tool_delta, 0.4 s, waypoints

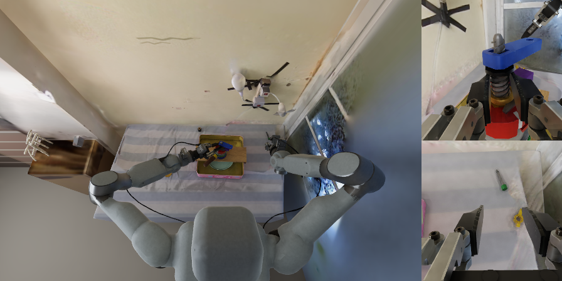R 348 1118 513, 13 77 62, 99 -8 -11, 43. L 42 1080 483, 89 17 42, 42 0 -91, 20. Camera 1293, -1 90 43, 100 1 0

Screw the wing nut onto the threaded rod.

R413542596488510526501 L500500500500500500485
